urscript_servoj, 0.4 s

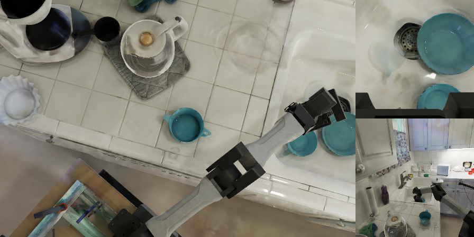R joints -11 165 139 -36 8 17, 585 -130 -114, 43 -23 -87, -50 -86 -2, 37. Camera 148 -1 1252, 14 12 -98, 66 -75 0
servoj([-0.1985, 2.8873, 2.4274, -0.6242, 0.1421, 0.2962])
rq_move(128)

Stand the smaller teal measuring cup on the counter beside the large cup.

servoj([-0.1952, 2.8968, 2.4210, -0.6249, 0.1514, 0.2917])
rq_move(125)
